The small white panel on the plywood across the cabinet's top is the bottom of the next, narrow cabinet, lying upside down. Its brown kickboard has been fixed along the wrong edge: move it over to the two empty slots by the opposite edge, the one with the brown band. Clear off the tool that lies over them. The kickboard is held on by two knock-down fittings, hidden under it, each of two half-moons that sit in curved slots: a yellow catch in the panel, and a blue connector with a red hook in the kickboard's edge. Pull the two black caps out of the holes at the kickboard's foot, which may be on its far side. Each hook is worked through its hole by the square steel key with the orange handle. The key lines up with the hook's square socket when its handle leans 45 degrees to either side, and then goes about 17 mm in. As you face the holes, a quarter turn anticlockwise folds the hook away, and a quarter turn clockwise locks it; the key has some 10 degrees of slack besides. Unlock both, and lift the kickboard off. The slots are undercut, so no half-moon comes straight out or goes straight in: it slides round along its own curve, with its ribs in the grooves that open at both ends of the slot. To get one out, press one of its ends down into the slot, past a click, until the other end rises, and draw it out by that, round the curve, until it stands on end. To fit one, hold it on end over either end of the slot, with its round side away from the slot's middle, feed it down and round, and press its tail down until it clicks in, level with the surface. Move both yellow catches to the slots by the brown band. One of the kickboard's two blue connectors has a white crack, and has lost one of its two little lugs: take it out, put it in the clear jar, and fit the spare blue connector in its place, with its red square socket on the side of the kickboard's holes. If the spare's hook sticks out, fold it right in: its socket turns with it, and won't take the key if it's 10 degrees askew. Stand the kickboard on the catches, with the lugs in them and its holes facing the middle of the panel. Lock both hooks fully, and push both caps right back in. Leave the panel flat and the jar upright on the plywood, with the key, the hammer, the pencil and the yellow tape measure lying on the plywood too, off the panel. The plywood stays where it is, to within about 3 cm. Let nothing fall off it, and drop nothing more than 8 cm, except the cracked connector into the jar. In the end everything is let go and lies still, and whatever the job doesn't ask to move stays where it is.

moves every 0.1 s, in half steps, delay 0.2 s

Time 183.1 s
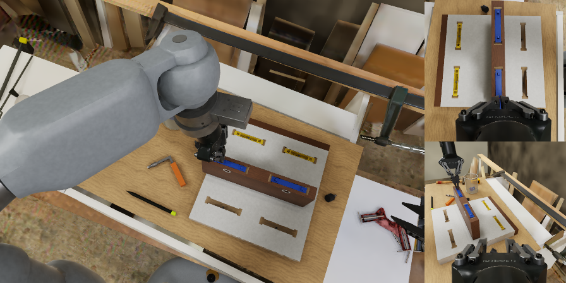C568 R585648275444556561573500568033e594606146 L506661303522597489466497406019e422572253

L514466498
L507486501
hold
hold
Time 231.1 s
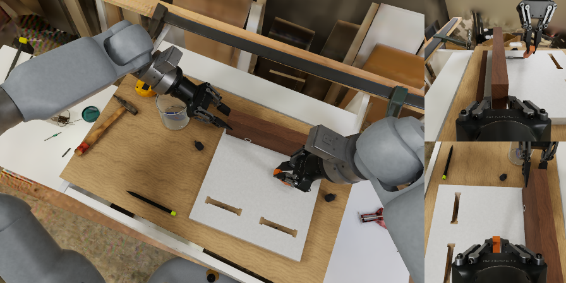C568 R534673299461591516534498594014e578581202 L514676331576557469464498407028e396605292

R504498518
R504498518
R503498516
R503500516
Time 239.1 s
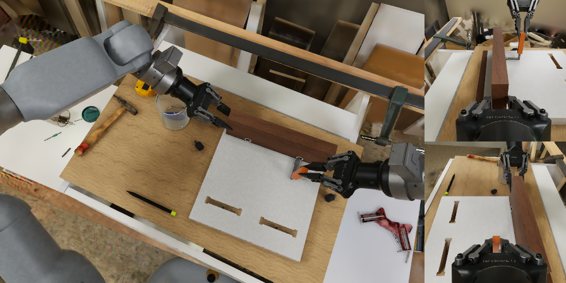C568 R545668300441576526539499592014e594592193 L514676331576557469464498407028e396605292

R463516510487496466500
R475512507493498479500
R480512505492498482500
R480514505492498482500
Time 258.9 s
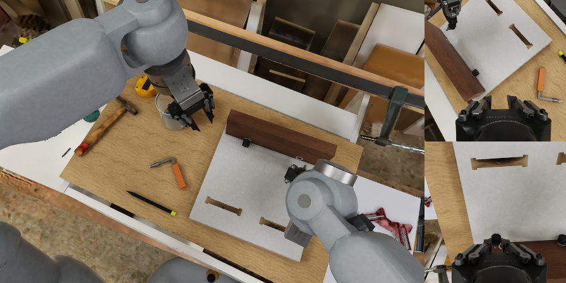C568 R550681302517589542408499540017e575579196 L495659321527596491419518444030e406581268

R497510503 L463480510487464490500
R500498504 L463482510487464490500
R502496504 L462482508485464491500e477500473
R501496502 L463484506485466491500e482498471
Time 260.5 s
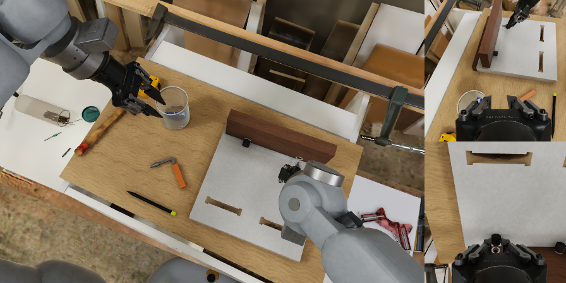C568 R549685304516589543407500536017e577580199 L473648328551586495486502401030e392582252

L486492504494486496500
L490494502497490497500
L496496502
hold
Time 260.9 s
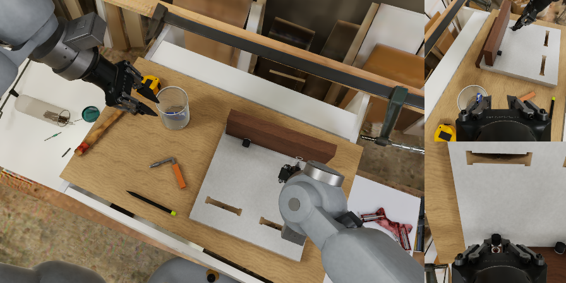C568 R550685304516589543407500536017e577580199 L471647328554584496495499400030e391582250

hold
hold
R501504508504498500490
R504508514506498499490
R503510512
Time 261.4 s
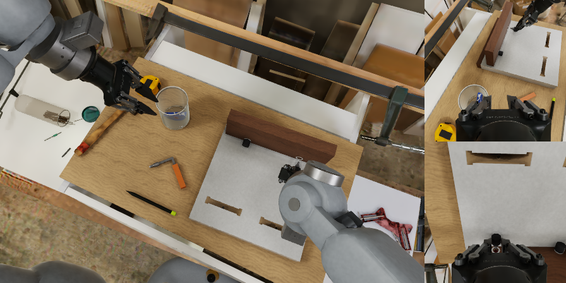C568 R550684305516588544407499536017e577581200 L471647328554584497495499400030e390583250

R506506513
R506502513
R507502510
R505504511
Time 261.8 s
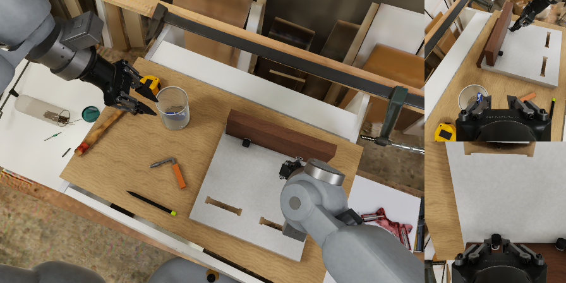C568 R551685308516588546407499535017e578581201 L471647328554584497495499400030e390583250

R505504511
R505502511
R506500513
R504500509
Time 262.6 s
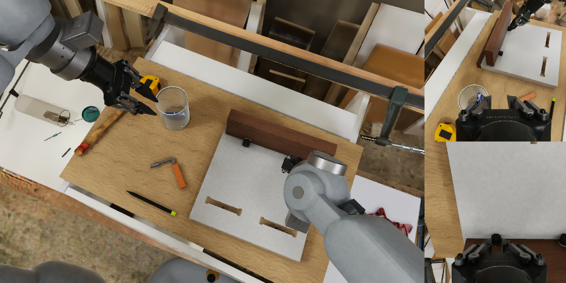C568 R552686311516588545406499535017e578582203 L471647328554584497495499400030e390583250

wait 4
R500498500500500500514
R498498496500500500514
R498500496500500500512
R498506495
R491484475
R485462456
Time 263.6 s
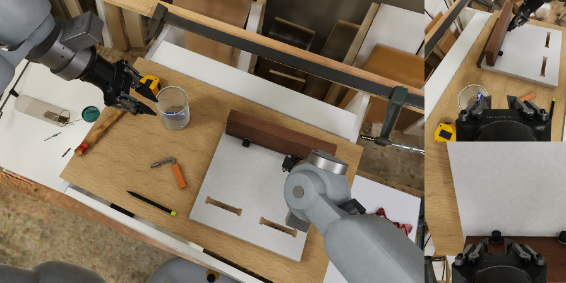C568 R552685311516587546407499536030e578581201 L471647328554584497495499400030e390583250

R492454453498512510500
R505462456497524517500
R519470469496530520500
R522478477496532521500
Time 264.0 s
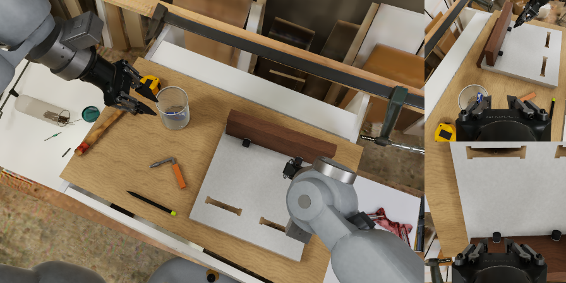C568 R551677303514589543410494544030e578580195 L471647328554584497495499400030e390583250

R526484480496532521500
R525486478495530522500
R523484479495530522500
R523484479495530522500
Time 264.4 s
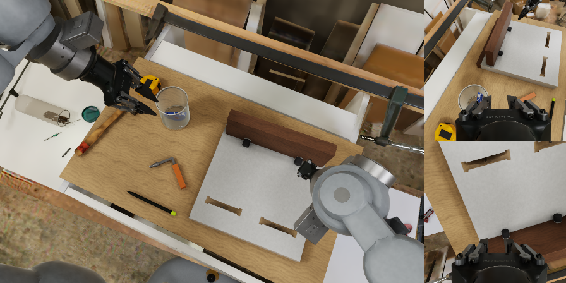C568 R555673299509592537424482563030e580581189 L471647328554584497495499400030e390583250

R523484479496530520500
R523484479494532520500
R523484479495532522500
R524484480496530521500
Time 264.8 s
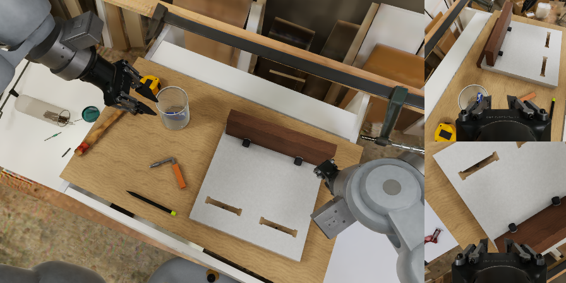C568 R560669295503594533443475579030e583583185 L471647328554584497495499400030e390583250

R523486479495530522500
R521486478495530522500
R523484479495532522500
R521484479495530522500
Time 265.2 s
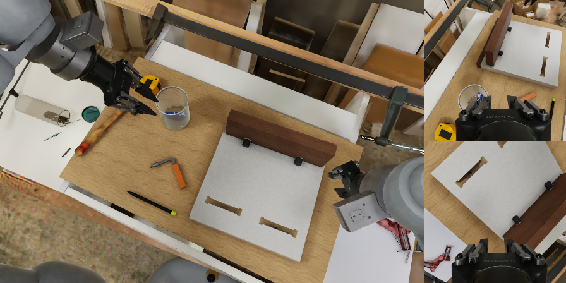C568 R565665291496595530467470589030e586585181 L471647328554584497495499400030e390583250

R521484479495530522500
R521486479495530522500e497502475
R521486479496530521500e493498475
R525486478496532520500
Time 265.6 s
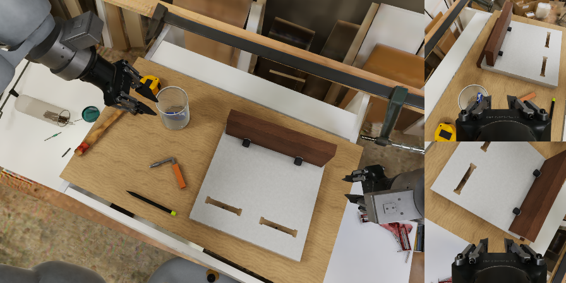C568 R569662288487595529492470595030e588587176 L471647328554584497495499400030e390583250

R522484477495530522500
R521484478495530522500
R521484479495530522500
R519486478495530522500e494502476
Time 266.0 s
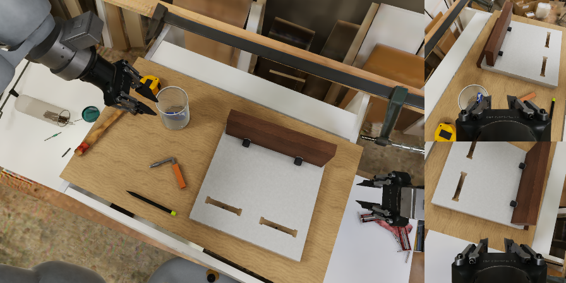C568 R574658284480593530518473595030e587587172 L471647328554584497495499400030e390583250

R521486479495530524500e491500475
R523486479495530522500
R521484479495530522500
R519484478495530522500
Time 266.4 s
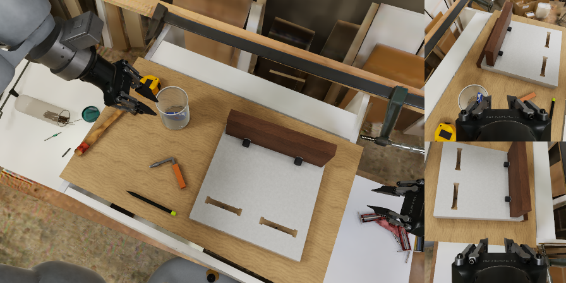C568 R579654280472590532543481589030e587588167 L471647328554584497495499400030e390583250

R519484478496530521500
R519484478496530521500
R519484478495530524500e483494477
R520484480495530524500e474486481
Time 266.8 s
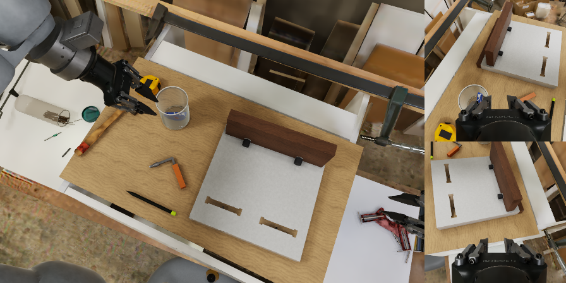C568 R583651276467587537563491577030e587590162 L471647328554584497495499400030e390583250

R516494486497518512500
R503500492497504503500
R494504496
R493504499
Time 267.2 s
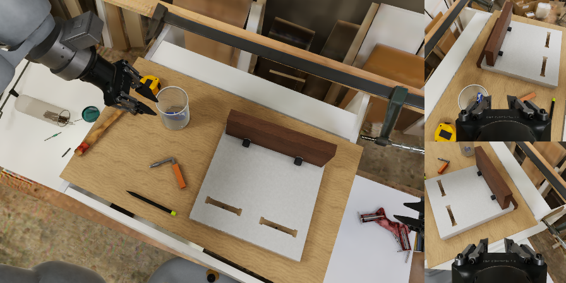C568 R587648274464584540574499568030e585589159 L471647328554584497495499400030e390583250

R493504499
R495504498
R495504498
R496504500
hold
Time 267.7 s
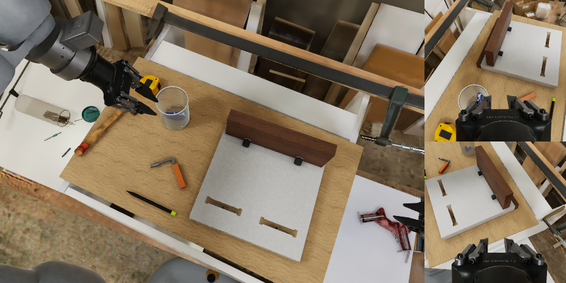C568 R586649274464584540574500568030e585589160 L471647328554584497495499400030e390583250

hold
hold
hold
hold
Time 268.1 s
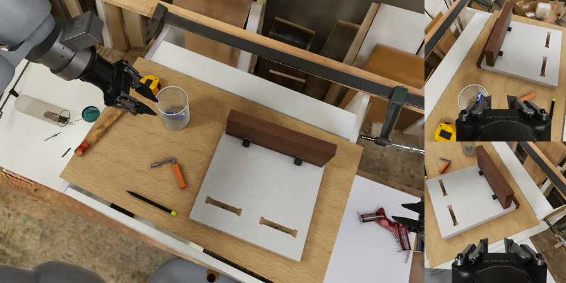C568 R586649274463584539573500568030e585589160 L471647328554584497495499400030e390583250

hold
hold
hold
hold
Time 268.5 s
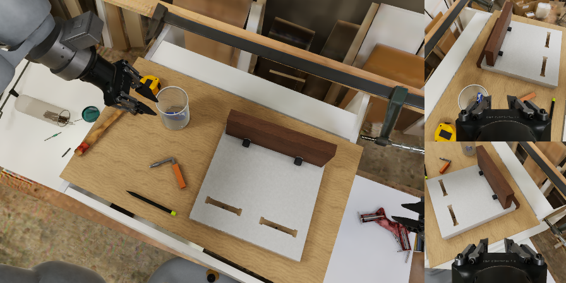C568 R586649274463584539573500568030e585589160 L471647328554584497495499400030e390583250

hold
hold
hold
hold
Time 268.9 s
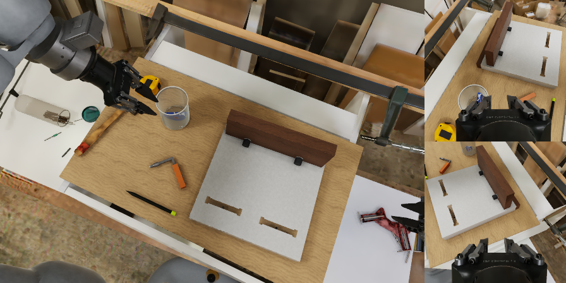C568 R586649274463584539573500568030e585589160 L471647328554584497495499400030e390583250

hold
hold
hold
hold
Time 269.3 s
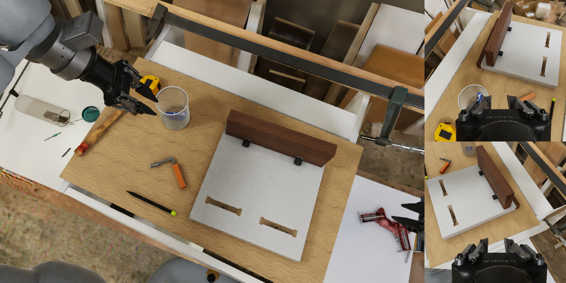C568 R586649274463584539573500568030e585589160 L471647328554584497495499400030e390583250

done
